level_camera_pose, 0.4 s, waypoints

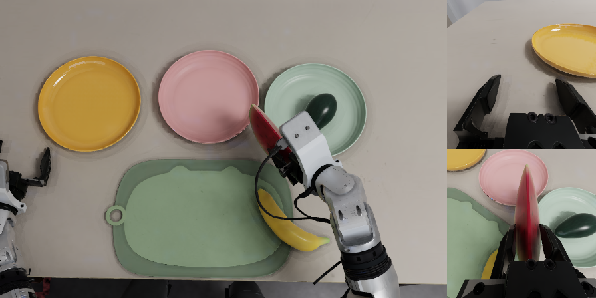R 99 836 262, -46 62 64, 81 -1 59, 34. L -378 916 281, 9 25 96, 99 12 -12, 82. Camera 932, 0 96 29, 100 0 0
R525709316454562564581499559034 L406729320509525596599512488082

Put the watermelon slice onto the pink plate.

R499713338458565563584501554000
